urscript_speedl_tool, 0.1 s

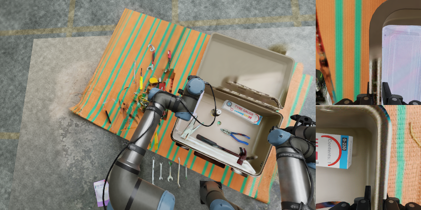R 641 875 -55, -1 100 0, 92 1 -39, 16. L 123 869 176, 3 100 8, 92 0 -39, 16. Camera 981, -8 99 13, 100 8 0

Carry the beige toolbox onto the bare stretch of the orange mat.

speedl(in_tool([0.005, -0.007, 0.000, 0.00, 0.00, 0.00]), a=5) # right
rq_move(255) # right
speedl(in_tool([0.004, 0.003, 0.001, 0.00, 0.00, 0.00]), a=5) # left
rq_move(255) # left
